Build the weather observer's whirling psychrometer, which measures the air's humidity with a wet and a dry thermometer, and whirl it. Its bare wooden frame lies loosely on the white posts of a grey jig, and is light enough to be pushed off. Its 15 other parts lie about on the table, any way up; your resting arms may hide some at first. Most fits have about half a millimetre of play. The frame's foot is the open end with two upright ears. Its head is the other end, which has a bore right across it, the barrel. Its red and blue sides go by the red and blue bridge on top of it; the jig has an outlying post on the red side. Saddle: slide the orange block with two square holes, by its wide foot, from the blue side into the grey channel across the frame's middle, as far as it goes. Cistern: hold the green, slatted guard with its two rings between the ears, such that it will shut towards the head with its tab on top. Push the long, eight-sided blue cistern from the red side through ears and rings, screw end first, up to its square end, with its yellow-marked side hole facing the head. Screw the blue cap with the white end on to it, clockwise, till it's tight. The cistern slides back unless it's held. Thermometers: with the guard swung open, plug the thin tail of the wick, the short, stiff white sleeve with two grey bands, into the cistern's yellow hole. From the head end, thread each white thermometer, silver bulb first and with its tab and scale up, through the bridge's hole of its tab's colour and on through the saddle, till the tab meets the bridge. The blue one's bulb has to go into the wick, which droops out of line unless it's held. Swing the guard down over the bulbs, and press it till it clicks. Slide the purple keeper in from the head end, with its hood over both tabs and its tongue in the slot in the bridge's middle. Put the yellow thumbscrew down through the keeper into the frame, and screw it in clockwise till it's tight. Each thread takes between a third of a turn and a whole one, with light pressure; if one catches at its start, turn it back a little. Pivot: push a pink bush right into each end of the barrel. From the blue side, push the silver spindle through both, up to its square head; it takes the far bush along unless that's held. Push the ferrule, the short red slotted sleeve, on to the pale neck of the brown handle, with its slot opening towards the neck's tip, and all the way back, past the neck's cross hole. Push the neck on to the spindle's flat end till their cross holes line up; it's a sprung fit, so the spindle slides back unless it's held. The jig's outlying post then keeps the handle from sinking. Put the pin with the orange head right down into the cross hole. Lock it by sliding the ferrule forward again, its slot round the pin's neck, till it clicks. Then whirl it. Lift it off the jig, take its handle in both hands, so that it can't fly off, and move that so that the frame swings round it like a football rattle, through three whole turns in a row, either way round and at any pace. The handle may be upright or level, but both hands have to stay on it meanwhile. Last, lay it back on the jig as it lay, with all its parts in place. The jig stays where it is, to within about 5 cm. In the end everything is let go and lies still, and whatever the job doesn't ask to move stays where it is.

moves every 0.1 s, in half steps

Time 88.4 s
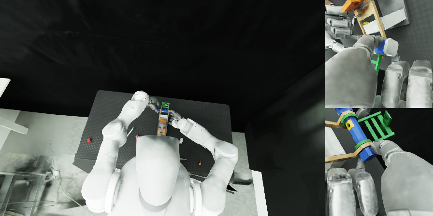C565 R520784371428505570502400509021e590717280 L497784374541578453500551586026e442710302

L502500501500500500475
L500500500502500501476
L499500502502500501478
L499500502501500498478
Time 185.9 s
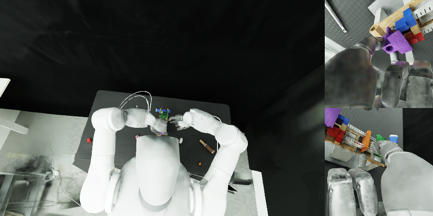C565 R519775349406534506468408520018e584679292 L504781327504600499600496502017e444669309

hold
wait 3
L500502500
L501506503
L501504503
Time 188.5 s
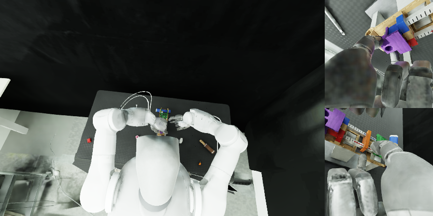C565 R519775349406534506468408520018e584679292 L504782330504600498600496501025e444672309

L499498502500500500505e488506502
Le488506502
hold
hold
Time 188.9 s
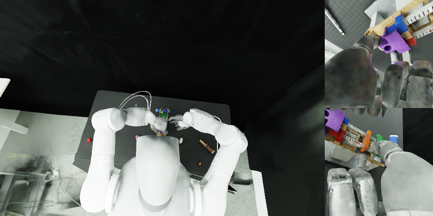C565 R519775349406534506468408520018e583679292 L504782330504600498600496501027e443671309

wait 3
R502504501506490496507 L498484484
R506508502513480495507 L498468469
R509510504523466492500 L500460470
R514514504529456488500e468492515 L501460468
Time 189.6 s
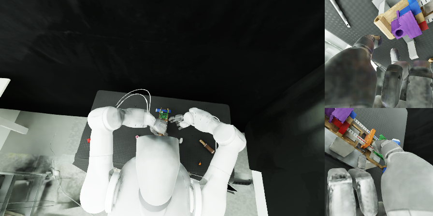C565 R521776349408539492461408501024e581679293 L504776323504600498600496500027e441665308

R516516504532448485500e463492517 L499478482
R515516506537444485500 L498494499
R516520504537442485500
R516520504537442485500
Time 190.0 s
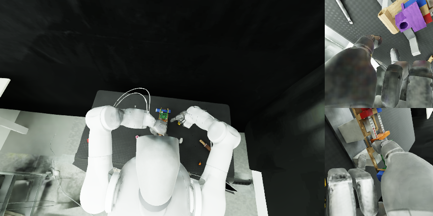C565 R525780350422554469459418459024e574679296 L504774322504600498600496500027e440663307

R516518504537442485500
R516518504537442485500
R516518504537440485500
R517520505537440485500
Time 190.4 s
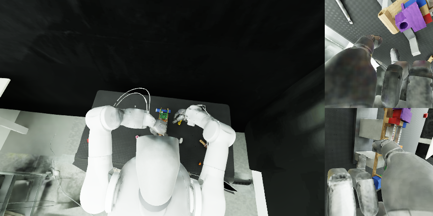C565 R529784351447573457478439424024e569679298 L504774322504600498600496500027e440663307

R517520507539442486500
R517518507539442486500
R517518505537442485500
R516518504537442485500e500508500
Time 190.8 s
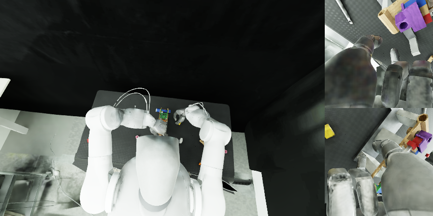C565 R533789353474589463511464407024e565680299 L504774322504600498600496501027e440663307

R516518504537440485500e506508500 Le491506501
R519518506538442488500 Le491506501
R517520505538442488500
R516520504537442485500
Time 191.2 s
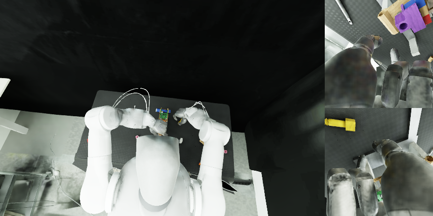C565 R537793354497599484549487414024e564681299 L504774322504600498600496501027e439663307

R516518504537442485500
R515518506539442486500e497508501
R511516505531452487500e504510500
R512512503524462490500
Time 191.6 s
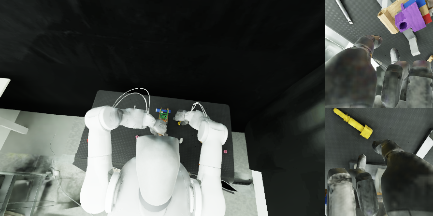C565 R540796356509599510578499438024e562682299 L504774322504600498600496501027e439663307

R506506500512480497500
hold
hold
hold
R508512512
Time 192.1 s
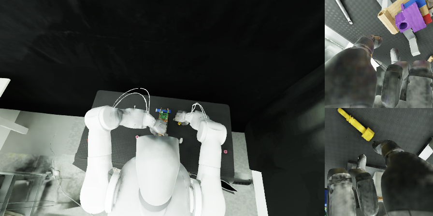C565 R541797356509599514582501442024e562684299 L504774322504600498600496501027e439663307

R518524525
R521534526
R520538526
R513536516e517556490
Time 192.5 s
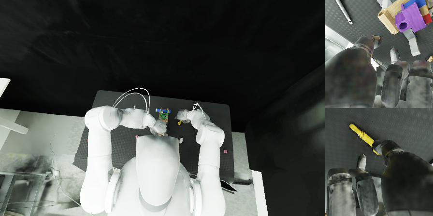C565 R544803362508599514582501442024e563694299 L504774322504600498600496501027e439663307

R508532508e515546491
R507526503
R502522501
R502516501
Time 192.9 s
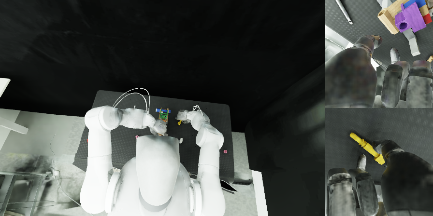C565 R546808363509599514581501442024e565702297 L504774322504600498600496501027e439663307

R501514498
R500512500
R500510500
R500504500
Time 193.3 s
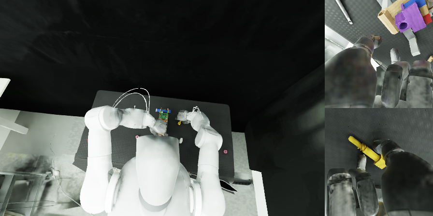C565 R546811363509599514581501442024e564705297 L504774322504600498600496501027e439663307

R498502499
hold
hold
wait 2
R500502500500502500490
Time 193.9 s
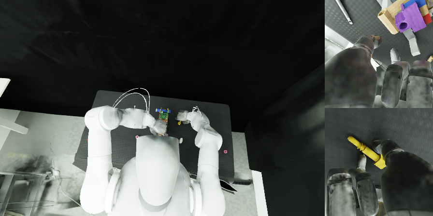C565 R546811363509599514581501442023e564705297 L504774322504600498600496501027e439663307

R498504499500502500490
R496504498
R499504497
R501504498
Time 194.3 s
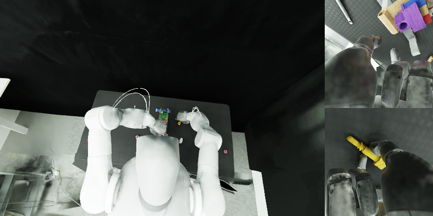C565 R545811363509599514581501441016e564705297 L504774322504600498600496501027e439663307

R500504500500500500485
R500502500500500500485
R498500499500500500493
R500500500500500500493
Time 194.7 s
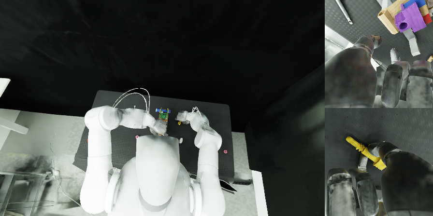C565 R545812363509599514581501441009e564705297 L504774322504600498600496501027e439663307

R500500500500500500493
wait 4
R500476500 L514490502501494492500
R500452500 L531480504503490484500
R504434486492514508493 L549466508505484472500
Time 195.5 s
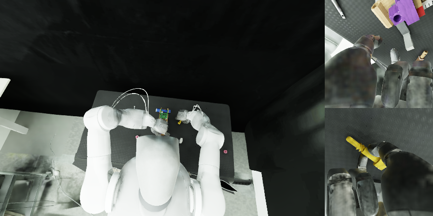C565 R545807363508599513581501441009e565700298 L507772323510599499599490504027e438663307

R505430467482526516493 L563456509507478462500
R507426457475536522493 L573448511507474457500
R507428447471542527493 L580444512509472454500
R509430443470544529493e581440463 L581442513509472454500
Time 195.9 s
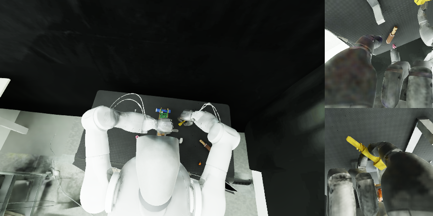C565 R545791351490599492560500420009e578681294 L525759326543589512587455522027e434666307

R509432443470544529493e582448454 L580444512509474454500
R510432446470544529493 L558460507505482467500e481552505
R508430445470544529493 L536476502502488479500e471552501
R507432442470544529493 L514490504502492490500
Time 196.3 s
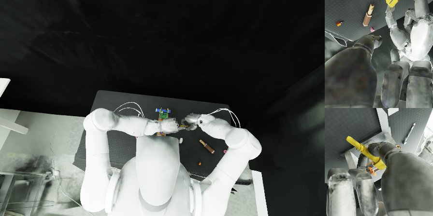C565 R546776338464591478532489406009e593672284 L535752327559578522572437530027e431675308

R509432443471542527493
R507446457478534521493 Le482520497
R504460469484524517493e548496444 Le477524497
R503480484492512509493e530504465
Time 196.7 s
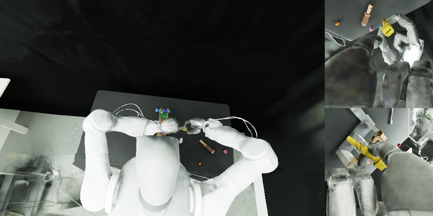C565 R547767329447580474514478403009e604667273 L536752327559577522571437530027e429678308

R503496497
hold
hold
hold
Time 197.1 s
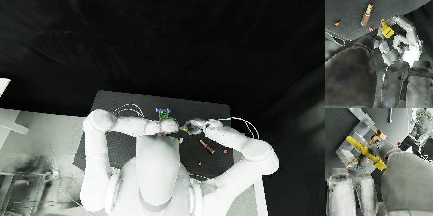C565 R548766329446580474513478403009e605668271 L536751327560577523571436530027e428678308

hold
hold
hold
L506508502
L511516505499502497500
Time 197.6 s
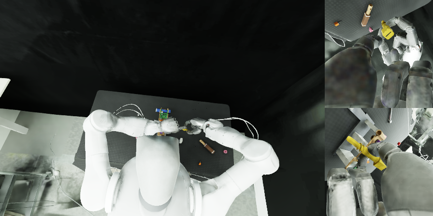C565 R548766329446580474513478403009e605668271 L536753328560577522571436530027e429679308

L515518506
L515518506499502497500e503536499
L517520505e503538499
L515526506
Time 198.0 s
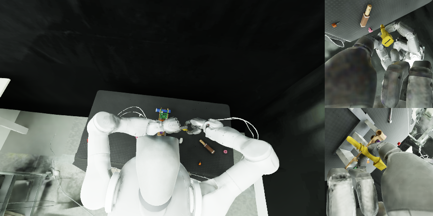C565 R548766329446580474513478403009e605668271 L539757329561576521570435530027e431686308

L518522503
L520522504
L513512501
L505502498e496510498
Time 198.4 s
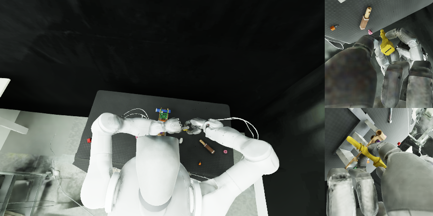C565 R548766329446580474513478403009e605668271 L543760330561576521570435529027e434689308

Le493508497
hold
hold
hold
L500500500498500499494
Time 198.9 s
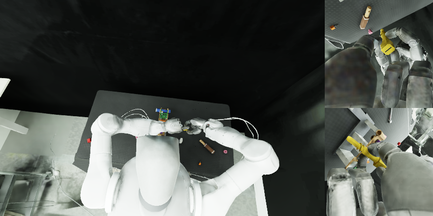C565 R548766329446580474513478403009e605668271 L543760329561576521570435530027e433690308

L503500499498500499494
L503500499500500500494
L503500499
L503500499498500499480
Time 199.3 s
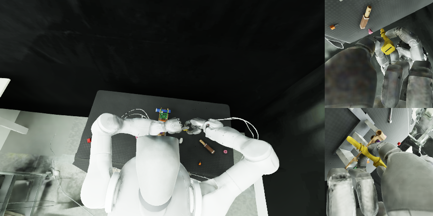C565 R547766329446580474513478403009e605668271 L543760329561576521570435530018e433690308

L503500499498500499482e494508498
L501500498500500500486
L501500498500500500486
L500500500500500500486
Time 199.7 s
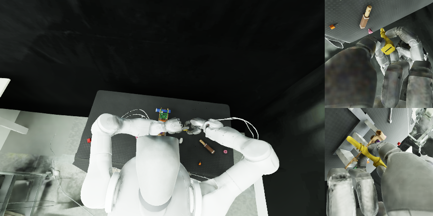C565 R548766329446580474513478403009e605668271 L543760329561576521570435530016e433691308

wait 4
R500500500500500500514
R500500500500500500506
R502500501500500500523
R506500500500500500518
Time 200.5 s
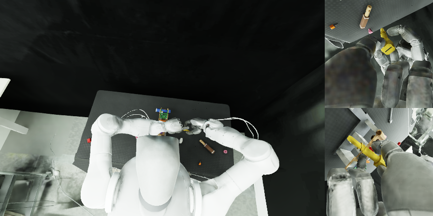C565 R548766329446580474513478403025e605668271 L543760329561576521570435530016e433691308

R507500499500500500510
R505500498
Re508506492
Re508508492
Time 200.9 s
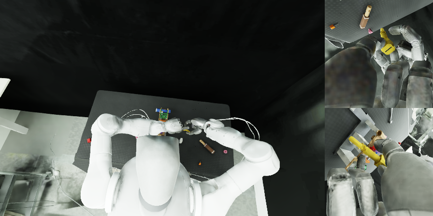C565 R549766329446580475513478403030e606668270 L543760329561576521570435530016e433691308

hold
hold
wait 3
R508486506
R519472510
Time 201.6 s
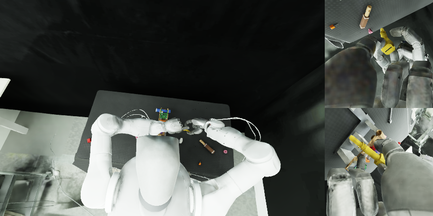C565 R550764329446580474513478403030e607668269 L543760329561576521570435530016e433691308

R523466512
R523466512
R512480507
R504494502e508504491
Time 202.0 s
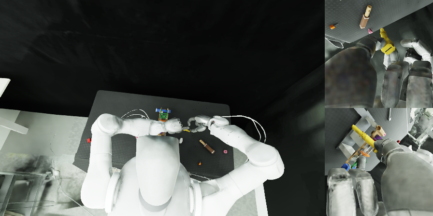C565 R553759331446580475513478403030e607666267 L543760329561576521570435530016e433691308

Re508508492
hold
hold
hold
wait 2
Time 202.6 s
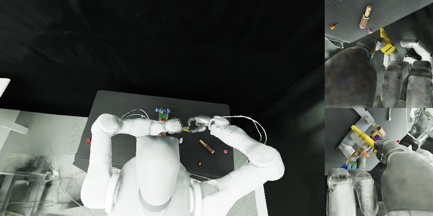C565 R554759331446580475513478403030e608666266 L543760329561576521570435530016e432690308

R490506502495508496489 L487500499497494507490
R481512505492516492489 L474498500496488514490
R467518510488526488495 L456496505495480522490
R460522513483534484500 L446494505492474529490
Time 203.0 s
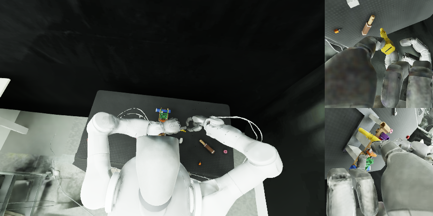C565 R550762332447582476500472404020e607666268 L538760329551583523574444538016e429686307

R451528514478540480500 L433492504492468535490
R445532516476544479500 L424492505490466539490
R442534514474544478500 L423492507490464539490
R442536514474544478500 L424492505490464539490e476470490
